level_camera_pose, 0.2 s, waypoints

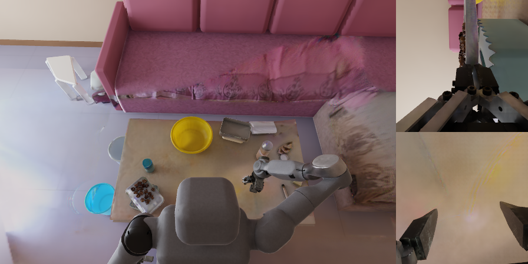R 345 1410 409, 0 100 0, -98 0 18, 73. L -290 1409 238, 10 0 99, 0 100 0, 4. Camera 1523, 1 87 49, 100 -1 0
R586852352500600500402500518073 L427852309510500599500600500004

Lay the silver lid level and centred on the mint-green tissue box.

R586852352500600500402500518072 L425853309509500600500600500000
